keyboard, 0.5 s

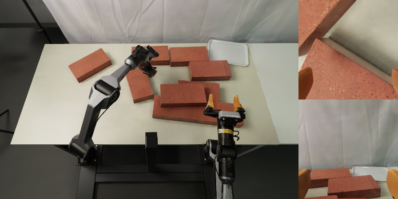R 309 695 359, 11 -9 99, 99 3 -10, 100. L -35 861 641, 2 95 31, 72 20 -66, 100. Camera 952, -1 89 46, 100 1 0

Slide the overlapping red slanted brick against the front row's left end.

L> d5 f6 w1
